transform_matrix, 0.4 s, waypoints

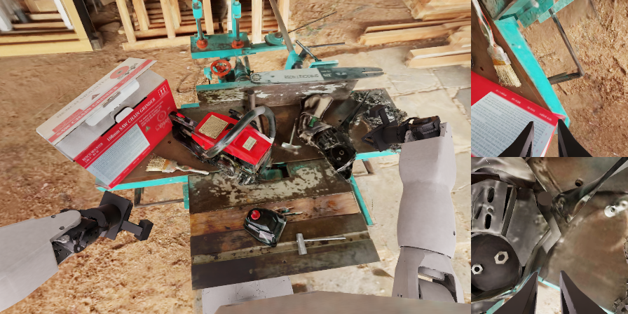R 558 -470 87, 49 18 -85, 40 -91 4, 20. L 390 327 154, 46 -9 -88, -76 48 -44, 21. Base. Head -8 61. Camera 168 54 788, 47 -6 -88, -13 -99 0
right matrix: 0.772 0.402 0.493 0.558 0.360 -0.915 0.182 -0.470 0.524 0.037 -0.851 0.087; gripper: 0.020
left matrix: -0.466 -0.757 0.458 0.390 -0.871 0.485 -0.086 0.327 -0.157 -0.439 -0.885 0.154; gripper: 0.021
base: 0.000 0.000 0.000
head: -0.141 1.070

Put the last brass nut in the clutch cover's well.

right matrix: 0.632 0.177 0.755 0.590 0.085 -0.984 0.159 -0.514 0.771 -0.036 -0.636 0.089; gripper: 0.019
left matrix: -0.466 -0.757 0.458 0.390 -0.871 0.485 -0.086 0.328 -0.157 -0.439 -0.885 0.154; gripper: 0.022
head: -0.141 1.072
